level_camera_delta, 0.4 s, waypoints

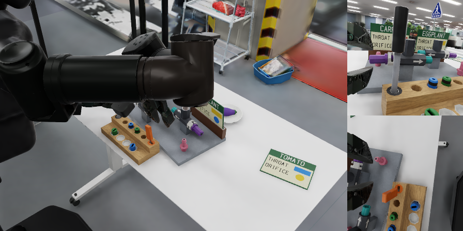R -30 741 857, 23 96 17, -76 7 64, 39. L -183 803 1080, 93 27 24, -22 95 -20, 35. Camera 890, 0 64 77, 100 -1 0

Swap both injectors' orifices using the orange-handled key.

R465504515486508505501 L500500500500500500501
